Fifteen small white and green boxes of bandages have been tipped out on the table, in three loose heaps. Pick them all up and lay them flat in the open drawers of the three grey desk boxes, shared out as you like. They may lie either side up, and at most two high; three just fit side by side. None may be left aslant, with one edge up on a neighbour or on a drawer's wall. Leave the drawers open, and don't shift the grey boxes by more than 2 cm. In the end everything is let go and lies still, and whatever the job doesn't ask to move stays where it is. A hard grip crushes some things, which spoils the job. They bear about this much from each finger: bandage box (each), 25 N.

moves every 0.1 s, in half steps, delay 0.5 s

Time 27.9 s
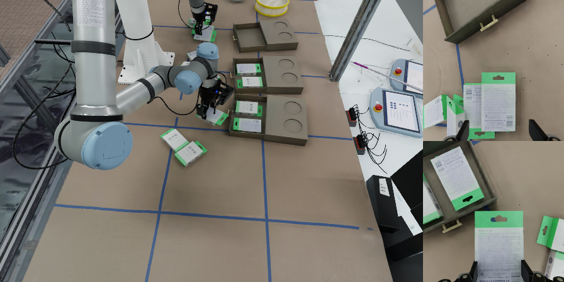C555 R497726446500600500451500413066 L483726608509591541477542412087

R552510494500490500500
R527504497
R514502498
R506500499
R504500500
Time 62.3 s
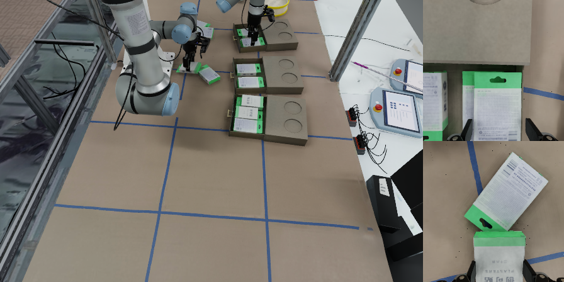C555 R468740541496600502472501404071 L552737591498600500513501401079

R672446509501482513500 L327480570529526496500
R707464509500476515500 L318486574531528497500
R729480508502472519500 L316492577531530497500
R740488509503468521500 L314494578532530499500
R747494509503468523500 L314494578532530499500
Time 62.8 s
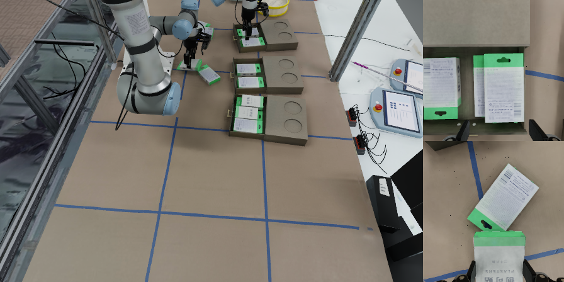C555 R469735540496600501473500404072 L544730594499600503510503401087

R749496510505466522500 L316494577533528501500
R740496508504472520500 L330494571529524500500
R729496508505476517500 L345496564522520501500
R686496505503482512500 L376496551515512500500
R648494504503488507500 L404496540509508500500
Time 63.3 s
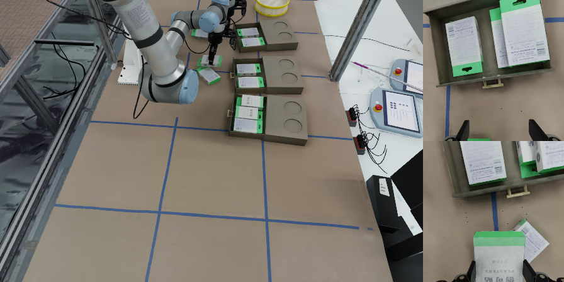C555 R497730541488599500484498401072 L518728604502598518496518402087

R598492505502494504500 L438496528504504500500
R561492504 L462498517
R534492502 L481498511
R519492503 L490498507
R512492503 L495498504
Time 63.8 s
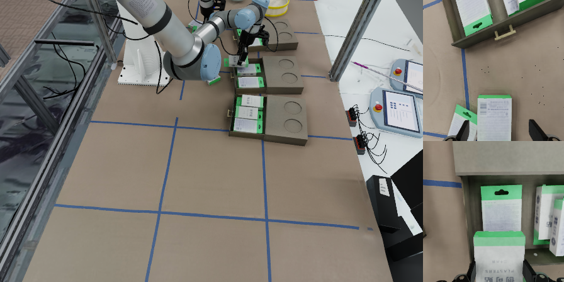C555 R534731542477597499500499400072 L490727615505595532484533407087

R508492503 L497498503
R503494503
hold
hold
hold
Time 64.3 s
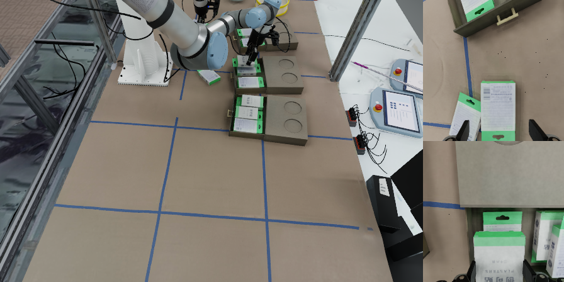C555 R544731542476597499502499400072 L484727617505594533482534408087

hold
hold
R497504497
R497504497
R498506496
R497504499
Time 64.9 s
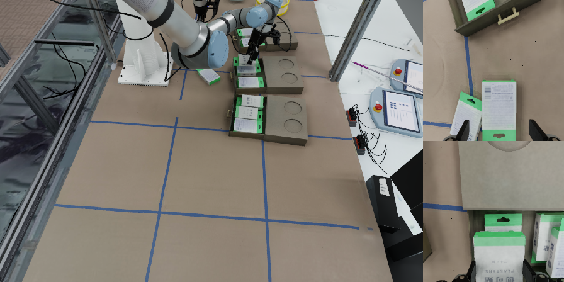C555 R545730543476597499502500400072 L484727618505594533482534408087

hold
hold
hold
hold
hold
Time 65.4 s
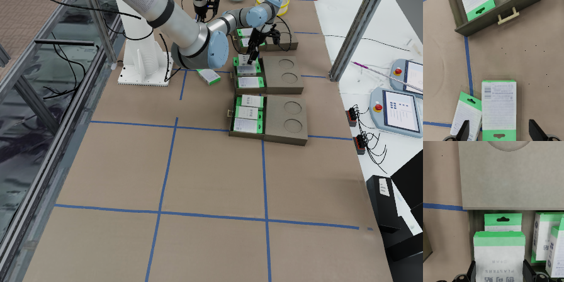C555 R544730543476597499502500400072 L484727618505594533482534408087

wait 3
R511502504 L502512504
R519506509501498497500 L502522505
R525518513 L505550511497500499500
R528530514501498493500 L506572519497498497500
R525536511502500495500 L505580522
R517540510 L504580524
R507532512 L501566522
R503520516 L502554519
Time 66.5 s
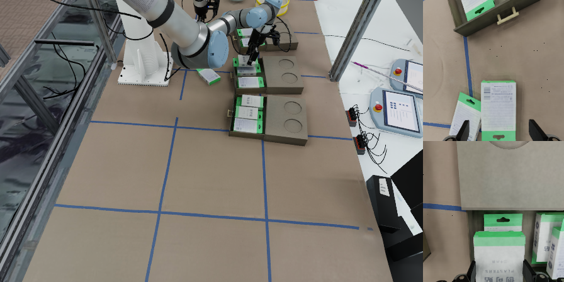C555 R545731543476597499502499400072 L484728618505594533482534408087

R501510513 L499536513500500500478
R500504511 L500522509500500500478
R501502508500500500507 L498514505500500500478
R501500506500500500507 L497508503
R500488504500500500507 L497504503500500500492
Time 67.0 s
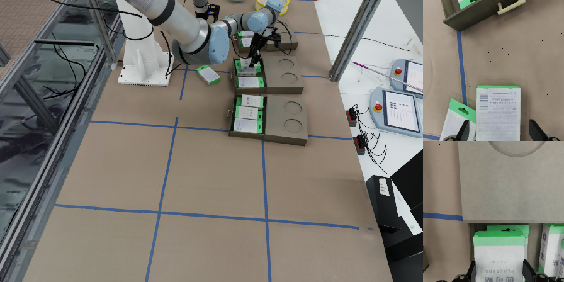C555 R548736544478598499502500400072 L485738620506595532483533407087

R499476503499500498507 L497504503
R484462498499502498513 L496490502
R470450491499506498508 L496476502
R434454475495524493509 L503448501
R401460465491542491509 L507420501
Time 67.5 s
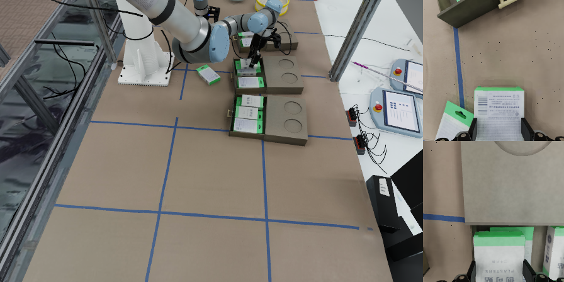C555 R548737546478598500502500400073 L486742621506595532484532407065

R371472456489564485505 L547406503494494501500
R353480449486580482500 L582402507488490499500
R342488445487592480500 L629420511479482498500
R337492443488598479500 L668436513471476500500
R335494444490602478500 L694460513467472499500
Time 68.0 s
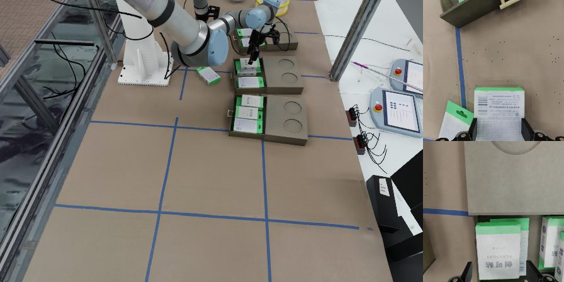C555 R545732545479598500498499400085 L485740622506595532484532407065

R335496444492604477500 L711476516463468501500
R340498446496592480500 L719492515461468502500
R348498447497582484500 L722502518461466502500
R373498456499558487500 L711512516466470502500
R399498464499538492500 L697518516471474504500
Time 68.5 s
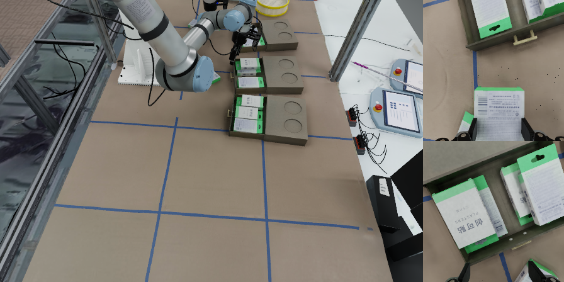C555 R523729539489599500459495409087 L499728623505597525490526404065

R432498475500522496500 L659520513481482502500
R458498484499512498500 L625520510487488501500
R478498490 L581514506494494501500
R488498492 L549508502
R495500493 L527502501
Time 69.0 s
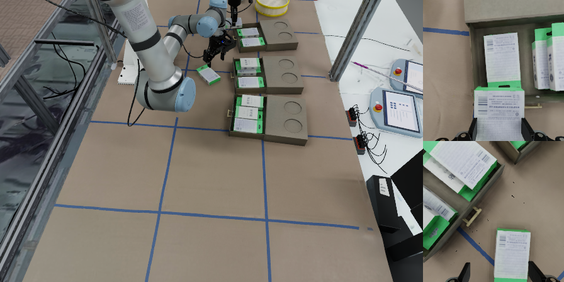C555 R500729531498600500423499436087 L531727625501600507506507400065

R498500495 L513500499
L506498499
hold
hold
hold
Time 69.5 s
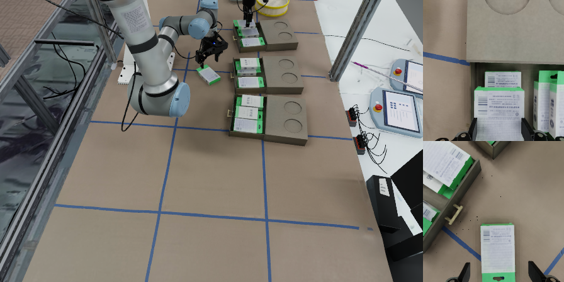C555 R494729529500600500418500442087 L548730627500600501513501401065

hold
hold
R501512502 L507502506
R501524502 L516506511
R501552502500496500500 L523520516
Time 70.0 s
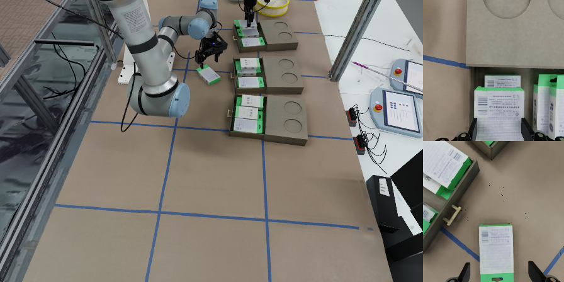C555 R493729528500600500418499443087 L550730627500600500513501401065

R501576502 L528534518499500498500
R500584500 L522542514
R502584499 L516546511
R500570500 L509536511
R500558500 L504526514
R500540500500498500478 L500516509
R499526498500498500478 L499510507
R499514498500498500478 L497508508500500500513
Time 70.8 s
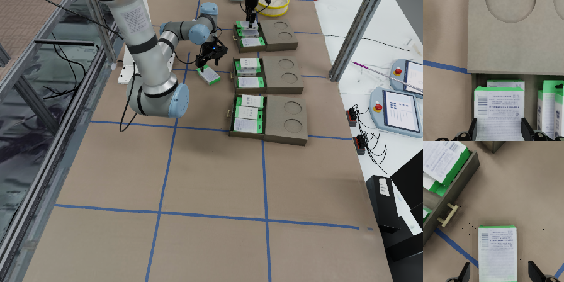C555 R494735529500600500419500442087 L552733628500600500513500401065

R499508498 L496508506500500500513
R500506500500500500485 L496492506500500500513
R500504500 L497478503502500499513
R499490498 L468464507502502499511
R499474498 L441452511500504500508
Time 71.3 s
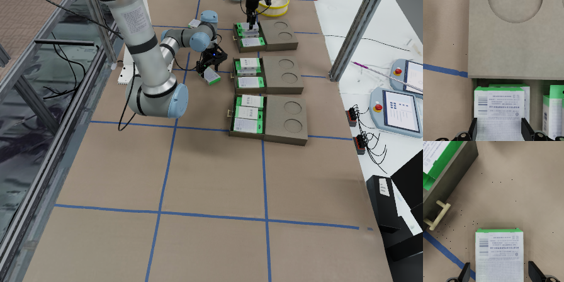C555 R494744529500600500419500441084 L554736630501600500513500401065

R504438498500496500500 L390454523500518500509
R512402501500490500500 L345462531501530502508
R554388498500466500500 L308474537501544502500
R591382499502442499500 L286482540501554502500
R634406497502416499500 L276488542501560502500
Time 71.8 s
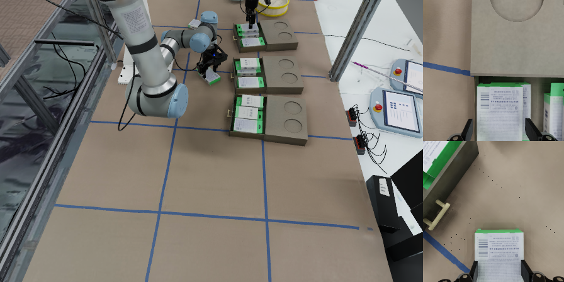C555 R494744529500600500420500440066 L552735630501600500512500401078

R667430496502400499500 L270490543500564500500
R690460495500388500500 L268492544500564500500
R702484492500384500500 L268492544500564500500
R701502494500390500500 L278492542498556501500
R694516493500400500500 L290492538498548501500
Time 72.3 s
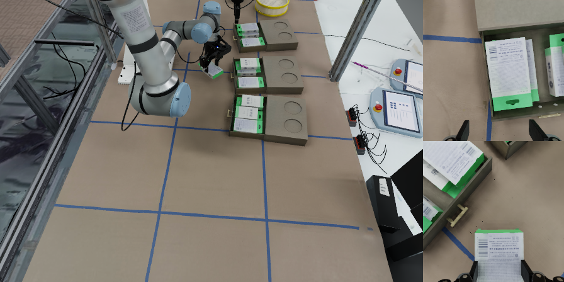C555 R499732528500600500427499431066 L529730635500600500496500400087

R661520494500426500500 L330492531498534501500
R632522496502450499500 L365494525500522500500
R589516498502472499500 L411494516500512500500
R556508499502486499500 L447496508500506500500
R531502501500494500500 L471498504
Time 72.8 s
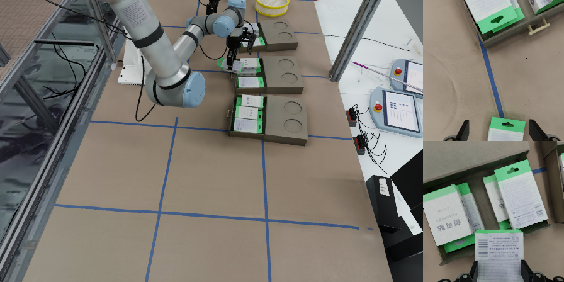C555 R526727527500600499475499403066 L495730642500600500465500407087

R518498501 L487498501
R510496502 L494498501
R507496501
R504496500
hold
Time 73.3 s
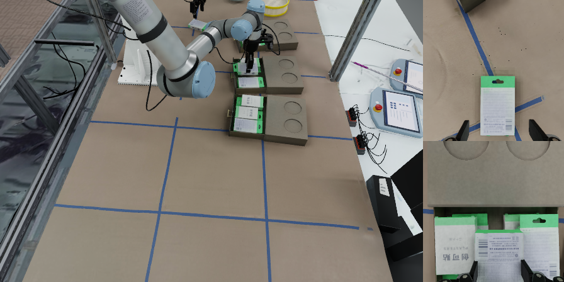C555 R543730527500600500501500400066 L476729646500600500454500411087

hold
hold
hold
hold
R504502500 L500512500
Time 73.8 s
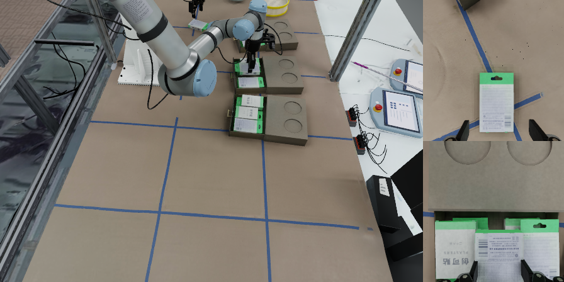C555 R545730527500600499502499400066 L475729646500600500453500412087

R513504501 L500524500
R520510500 L501552502
R526518499502498499500 L501578502
R522522499 L498586501
R515526500 L498586501
R509524500 L498572501
R504522500 L500556500
R503516501 L500538500500498500478
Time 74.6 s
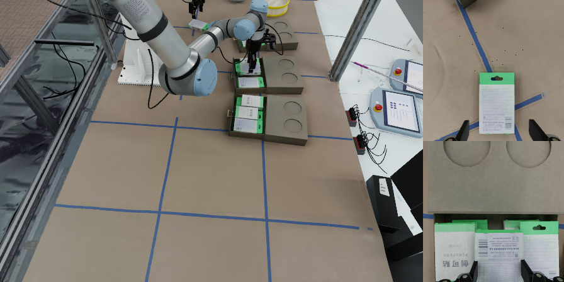C555 R546730527500600499502499400066 L475731646500600500453500412087

R501512502 L499524498500498500478
R499508503500500500513 L499514498500500500478
R499506503500500500513 L499508498
R497496503500500500513 L499506498500500500492
R497484503500500500513 L500506500
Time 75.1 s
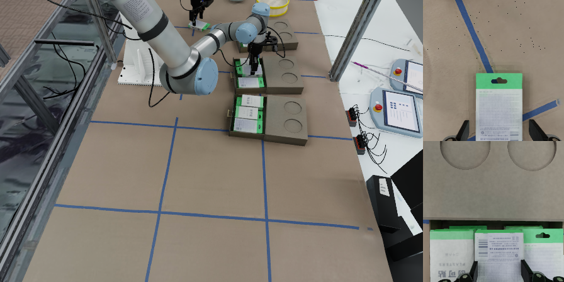C555 R549734526500600500502500400066 L474743646500600500453500412087

R495462498500500500516 L500492500
R490440493500500500508 L500478500
R477414473500502500509 L505446496
R466394452500504500509 L509414496
R446380428500506500505 L545398478500490500500
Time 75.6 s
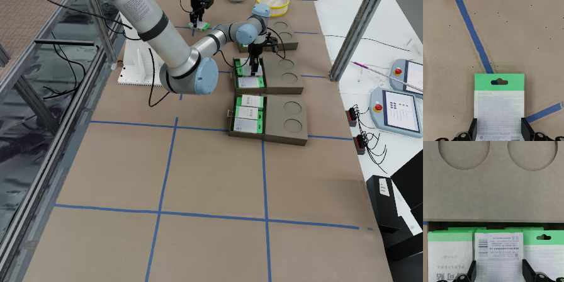C555 R549734526500600500502500400075 L475744646500600500454500411066

R432372410500508500500 L578390463500482500500
R419372396498510501500 L623408441500470500500
R412372386498510501500 L655426420500460500500
R407378379498512501500 L681450409500452500500
R405380378500512500500 L695468403500446500500
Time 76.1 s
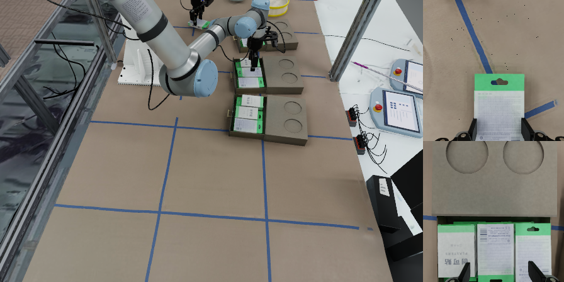C555 R547724524500600500502500400087 L475739646500600500454500411066

R410394387500510500500 L703482401500444500500
R419404396500508500500 L706490398500442500500
R435426417 L708500397500442500500
R450442437 L710506396500442500500
R468462457 L697516402500452500500
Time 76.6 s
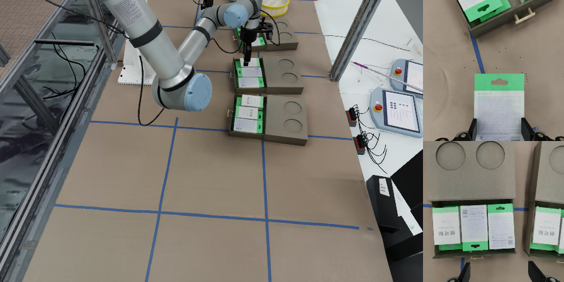C555 R535705510500600500497500400087 L493727637500600500469500405066

R482478473 L685522409500460500500
R491488484 L649522427500472500500
R496496491 L617522444500482500500
R498498495 L577516462500490500500
R498500496 L547510477
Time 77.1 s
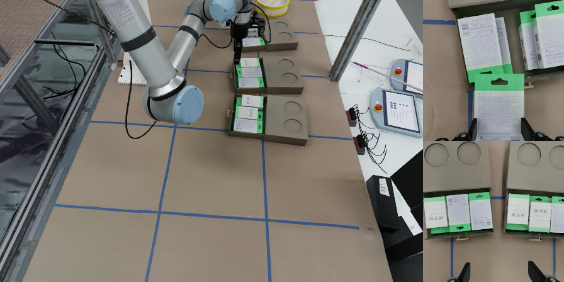C555 R524692496500600500493500400087 L523726622500600500498500400066

L527504486
L515502494
L509500496
L505500498
hold
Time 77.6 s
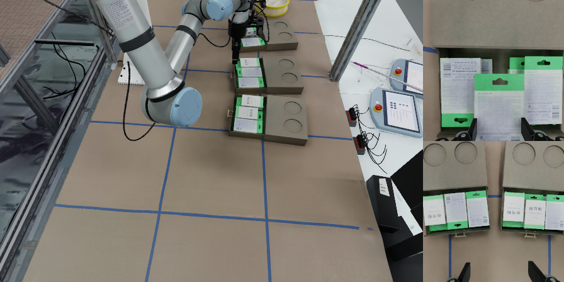C555 R522690494500600500493500400087 L544730611500600500512500401066

hold
hold
hold
hold
hold
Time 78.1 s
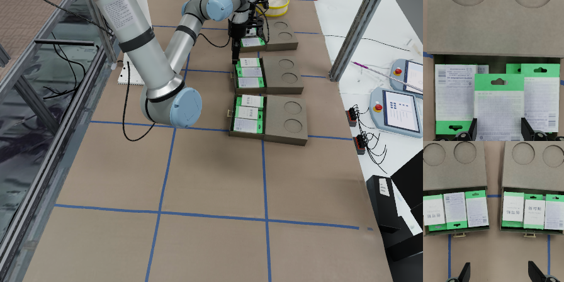C555 R522690493500600500493500400087 L547730610500600500513500401066

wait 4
L510506502
L524510505
L526522504
L528532503
L522532501
L515532500
L508524499
L505516498
L501510497499500498513
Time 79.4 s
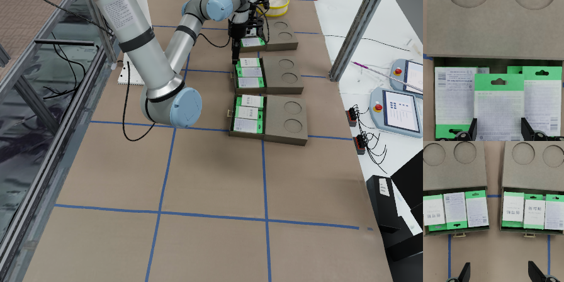C555 R522690493500600500493500400087 L548731611500600500513500401066

L501506497499500498513
L501492497499500498513
L499482498500500500513
L491456500500504500511
L481434502500508500509
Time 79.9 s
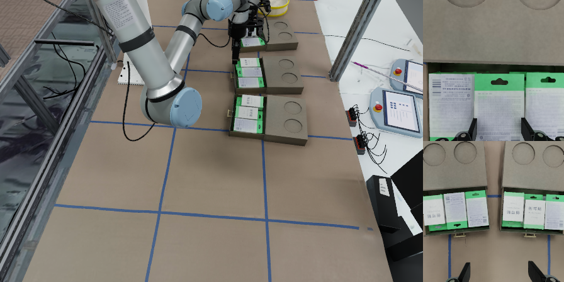C555 R522690493500600500493500400087 L550735611500600500513500401066

L454406505500518500508
L427388508501526502508
L408386510501532502500
L397388510501532502500
L410410509501526502500
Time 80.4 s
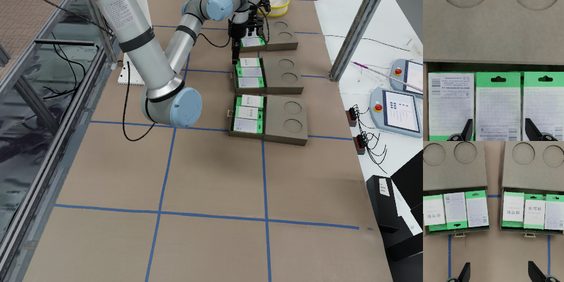C555 R522690493500600500493500400087 L550734610501600500512500401078

L423430508501518502500
L448454506500512500500
L469474503500506500500
L483486501
L492494501
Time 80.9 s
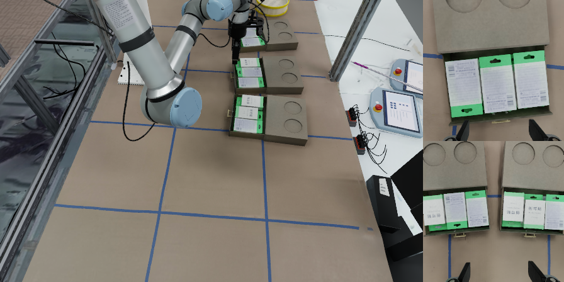C555 R522690493500600500493500400087 L540718611500600500500500400087

L496496500
hold
hold
hold
hold
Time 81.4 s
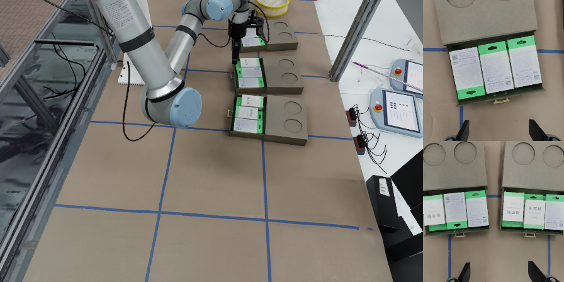C555 R522690493500600500493500400087 L532712612500600500494500400087

hold
hold
hold
hold
hold
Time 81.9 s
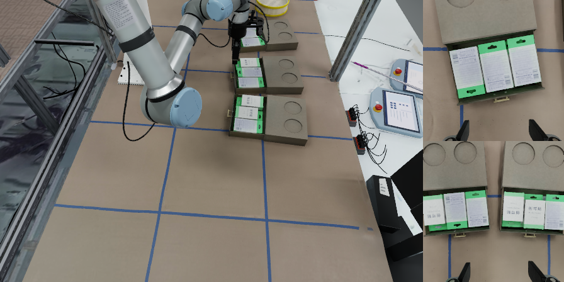C555 R522690493500600500493500400087 L532711612500600500493500400087

hold
hold
hold
hold
hold
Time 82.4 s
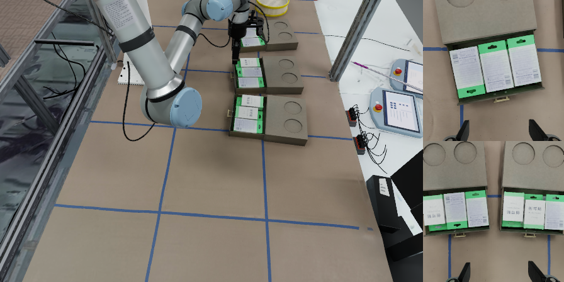C555 R522690493500600500493500400087 L532711612500600500493500400087

hold
hold
hold
hold
hold
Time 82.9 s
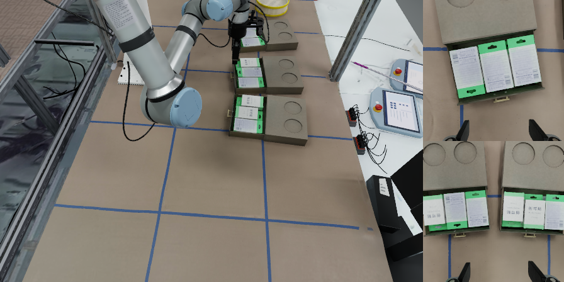C555 R522690493500600500493500400087 L532711612500600500493500400087

done
